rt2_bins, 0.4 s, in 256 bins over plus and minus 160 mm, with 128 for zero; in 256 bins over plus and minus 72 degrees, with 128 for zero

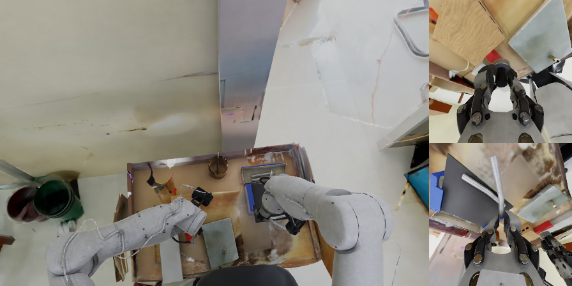R 365 -169 121, -7 6 -100, -70 71 9, 9. L 341 98 106, 0 1 -100, -61 -79 -1, 25. Camera 185 26 1280, 38 -3 -93, -8 -100 0

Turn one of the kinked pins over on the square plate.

0 118 130 128 127 126 64 244 128 128 128 128 128 128 255
